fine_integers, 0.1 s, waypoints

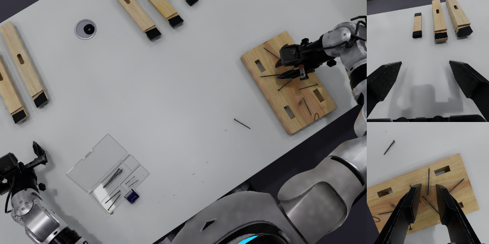R 213 -345 58, 23 44 -87, 88 -48 -1, 25. L 415 278 32, 84 -1 -53, -8 -99 -10, 85. Camera 142 -9 773, 14 -10 -98, -58 -81 0
21286,-34509,5841,-24126,-14236,-6255,2522,41486,27830,3249,-27018,1860,-14888,8500

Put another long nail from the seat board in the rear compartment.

21356,-34067,4841,-24119,-14318,-6268,1962,41493,27848,3270,-27014,1851,-14895,8500
